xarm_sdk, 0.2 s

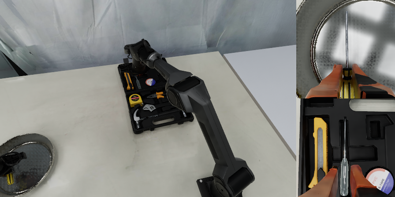R 556 -116 78, 37 2 -93, 4 -100 0, 16. L 212 398 44, 19 6 -98, 33 -94 0, 14. Camera -92 -15 717, 60 -15 -78, -21 -98 2
right.set_servo_cartesian([555.8, -116.2, 78.4, 180.0, -22.0, 2.6])
right.set_gripper_position(140)
left.set_servo_cartesian([212.4, 397.6, 44.1, 179.9, -11.5, 19.2])
left.set_gripper_position(117)

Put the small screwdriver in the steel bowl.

right.set_servo_cartesian([555.9, -116.5, 78.4, 180.0, -22.0, 2.5])
left.set_servo_cartesian([211.0, 398.3, 31.8, 180.1, -11.3, 19.5])
left.set_gripper_position(0)
